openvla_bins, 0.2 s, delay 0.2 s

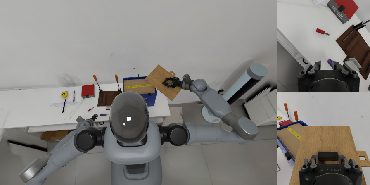R 217 -92 1201, -60 -19 78, 64 -69 33, 56. L -383 217 1327, 1 -11 99, 59 -80 -9, 33. Camera 1323, 0 -50 -87

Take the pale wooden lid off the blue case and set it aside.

143 134 141 128 130 145 39 131 127 130 120 130 113 85
